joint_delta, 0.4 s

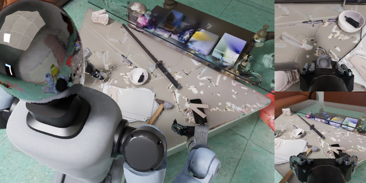R joints -113 77 71 136 19 -33 -38, 293 -325 234, 77 22 -59, 26 -96 -2, 103. L joints -5 -38 72 -85 -74 27 0, 533 200 37, 37 -32 -87, -64 -77 0, 45. Camera -194 -249 1163, 51 16 -84, 29 -96 0

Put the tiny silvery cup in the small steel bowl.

L479519493467491523494489
